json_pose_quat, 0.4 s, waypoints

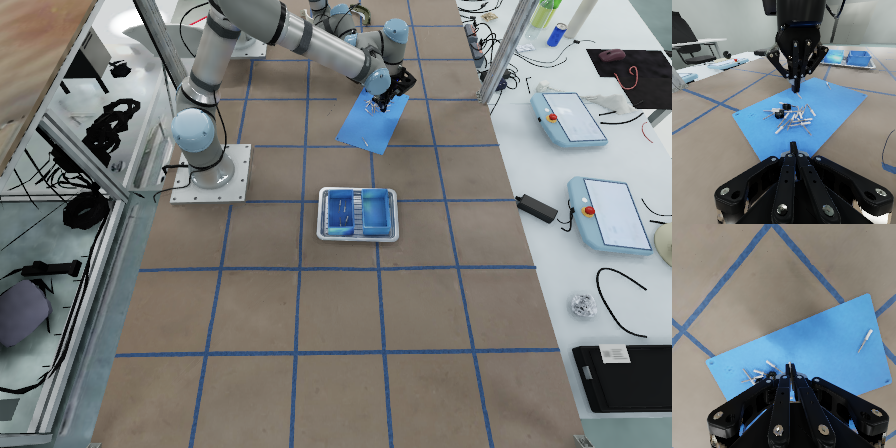R 606 -100 44, 0 0 -100, -71 -70 0, 5. L 554 42 16, 36 -75 -56, -90 -43 0, 0. Camera 419 -1112 993, 0 48 -88, 100 -1 0
{"right": {"position": [0.606, -0.100, 0.044], "rotation": [0.000, 0.923, -0.385, -0.001], "gripper": 0.005}, "left": {"position": [0.554, 0.042, 0.016], "rotation": [0.252, 0.745, -0.472, 0.398], "gripper": 0.000}}

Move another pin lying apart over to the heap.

{"right": {"position": [0.606, -0.098, 0.034], "rotation": [0.000, 0.924, -0.383, 0.000], "gripper": 0.000}}
